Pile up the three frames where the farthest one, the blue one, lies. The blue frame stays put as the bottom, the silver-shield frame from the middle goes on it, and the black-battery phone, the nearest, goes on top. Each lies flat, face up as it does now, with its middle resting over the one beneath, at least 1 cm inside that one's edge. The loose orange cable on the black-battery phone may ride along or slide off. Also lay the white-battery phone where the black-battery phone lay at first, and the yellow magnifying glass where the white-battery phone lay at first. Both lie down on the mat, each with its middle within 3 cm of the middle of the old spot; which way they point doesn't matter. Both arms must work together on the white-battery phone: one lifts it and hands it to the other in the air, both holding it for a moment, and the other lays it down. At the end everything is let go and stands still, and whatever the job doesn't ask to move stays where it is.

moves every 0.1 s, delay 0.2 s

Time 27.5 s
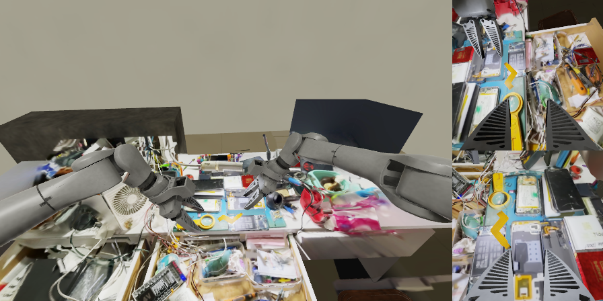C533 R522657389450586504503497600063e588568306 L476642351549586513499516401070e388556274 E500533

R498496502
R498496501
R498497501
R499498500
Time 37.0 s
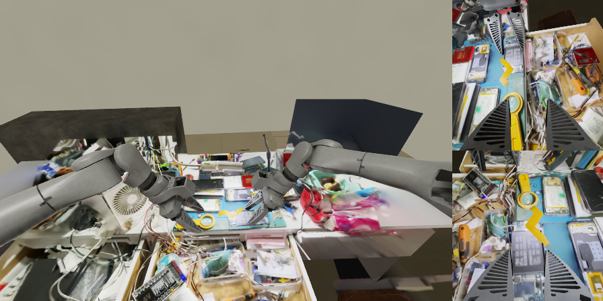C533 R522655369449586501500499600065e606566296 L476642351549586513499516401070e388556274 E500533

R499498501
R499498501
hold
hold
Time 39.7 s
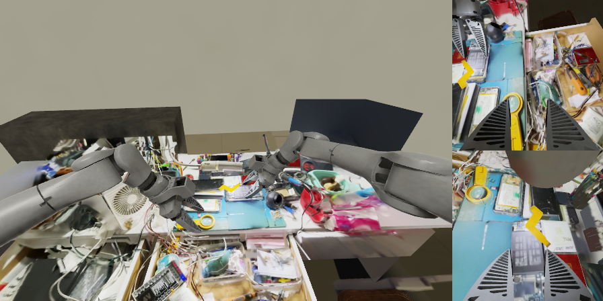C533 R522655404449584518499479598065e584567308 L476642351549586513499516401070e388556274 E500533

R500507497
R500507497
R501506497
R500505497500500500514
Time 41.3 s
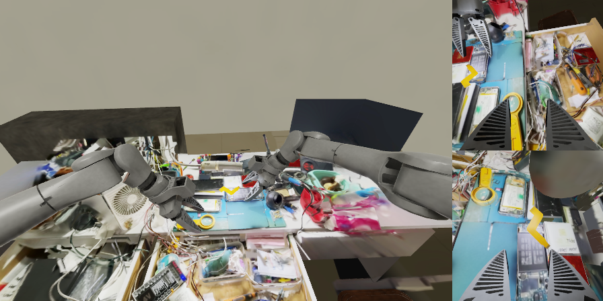C533 R522654401449585516497479598082e587567307 L476642351549586513499516401070e388556274 E500533

R500496503
R501497503
R500498502
hold
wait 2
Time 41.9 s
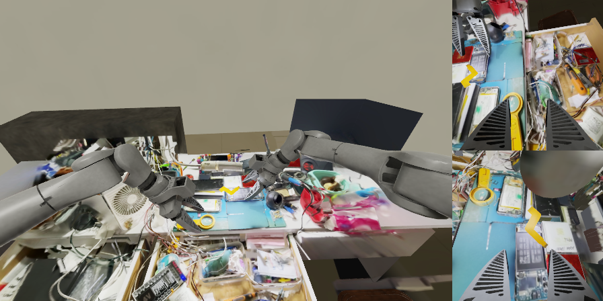C533 R522653402449584517498479598082e588567307 L476642351549586513499516401070e388556274 E500533

hold
R500499497e504500499
R500497488498500500500e511499496
R502497476495501500500e519498493
R504496464492501499500e525496491
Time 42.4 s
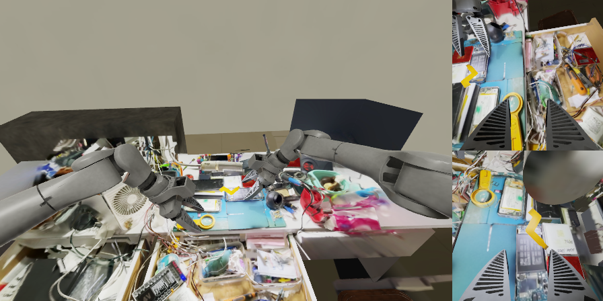C533 R521652400449584516498480598082e590566306 L476642351549586513499516401070e388556274 E500533

R506496454491501498500e529495488
R508496449491500497500e530494486
R509496449491500497500e527494486
R509497456492500498500e522495488
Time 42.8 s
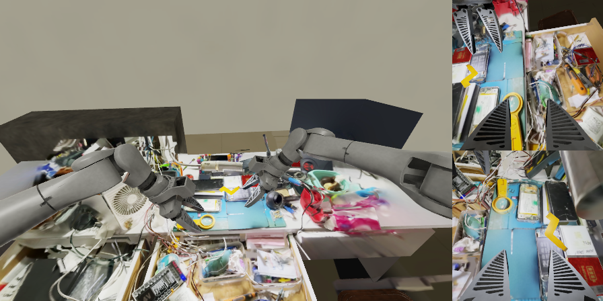C533 R521649383450586507498491600082e598564302 L476642351549586513499516401070e388556274 E500533

R508499471495500498500e515497491
R506501487e507499495
R503502496
R502502499
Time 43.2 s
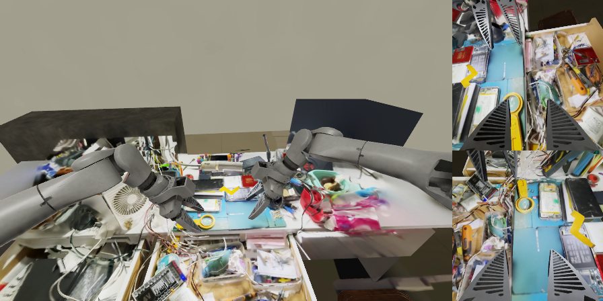C533 R523648371451587500498499600082e605563299 L476642351549586513499516401070e388556274 E500533

R502502499
R502502499
R502502499
R501502500
R501502500
R501502500
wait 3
L500502502e501500502
L501505506499500499500e503501507
L504509513498499498500e507502514
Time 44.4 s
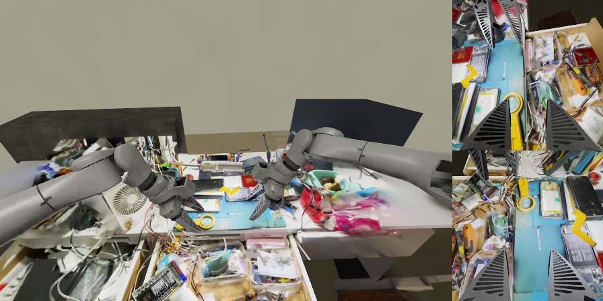C533 R524648371452588500498499600082e605563299 L476642351549586513499515401070e388556275 E500533

L506511521497499497500e510501521
L506512527496499497500e513499527
L505511533497499497500e516496531
L503511536498499498500e518493533
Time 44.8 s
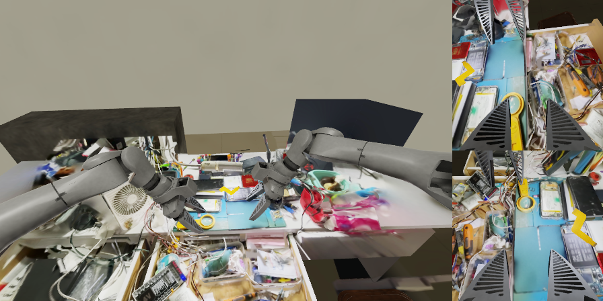C533 R524648371452588500498499600082e605563299 L477649356552585508500509400070e392556282 E500533

L499510539498499499500e520489534
L494507542e522485535
L489502544501499502500e522482533
L484498545502498504500e521480529
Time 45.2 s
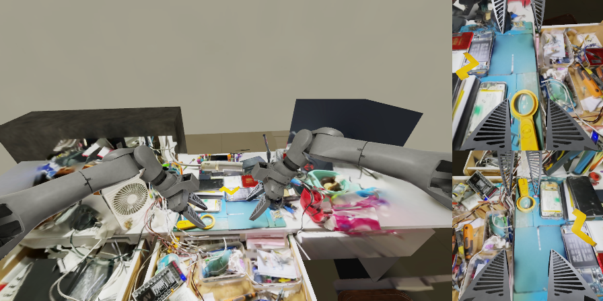C533 R524648371452588500498499600082e605563299 L477656366553585504501504400070e398554293 E500533

L483494542503498504500e520480525
L482492537504499503500e516481520
L484491530503499503500e513484515
L490492521502499502500e508490509
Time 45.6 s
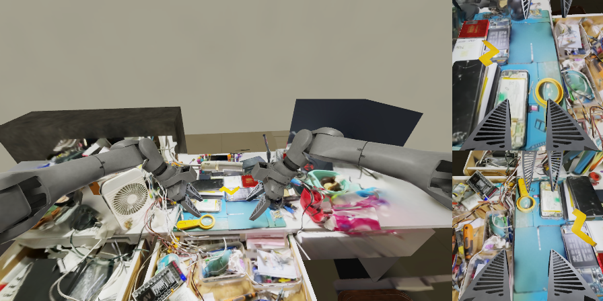C533 R524648371452588500498499600082e605563299 L470658380548588506503505400070e406547303 E500533

L497494510e503495504
L500498502
hold
hold
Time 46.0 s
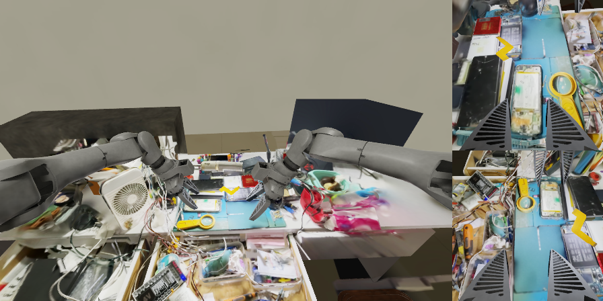C533 R524648371452588500498499600082e605563299 L466656387546588508504508400070e409544307 E500533

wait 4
L500503500
L500507501
L500509501
L500510500499500500500
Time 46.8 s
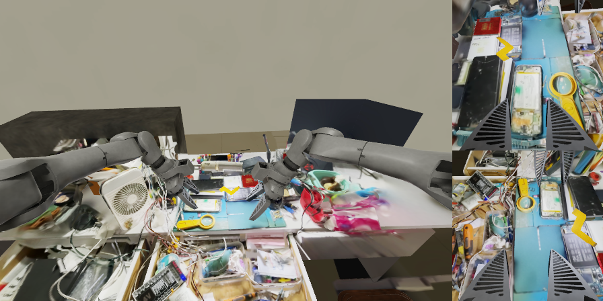C533 R524648371452588500498499600082e605563299 L466656387546588508503508400070e409544307 E500533

L499507500
L499507499
L499508499499500500500e507498506
L499508499e509497507
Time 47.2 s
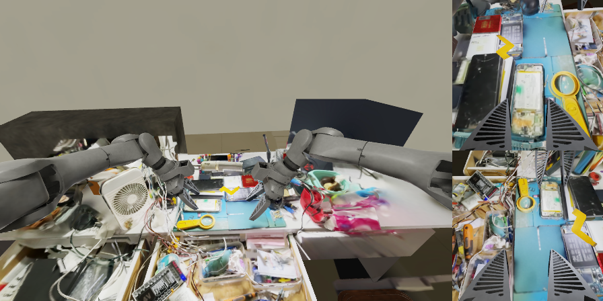C533 R524648371452588500498499600082e605563299 L467658388546588508503507400070e411545308 E500533

L499499506
L500500505500500500500
L500503502
L501503501
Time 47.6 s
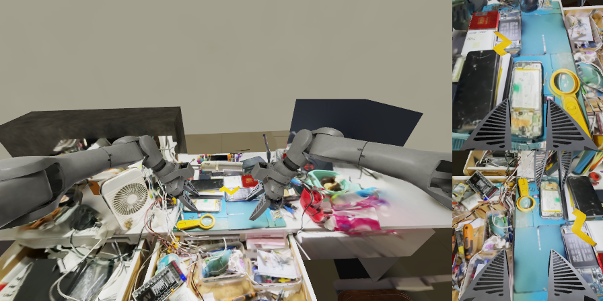C533 R524648371452588500498499600082e605563299 L466660387546588507503506400070e413544310 E500533

L500503500
L500504500
L500505499
L500505498
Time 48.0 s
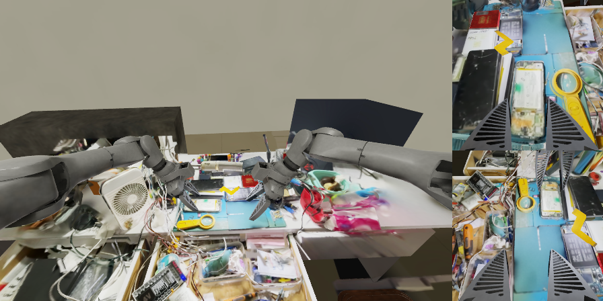C533 R524648371452588500498499600082e605563299 L466661388546588507503506400070e415545311 E500533

L499505498
L499505499e505498503
L499505499e505498504
L499500504
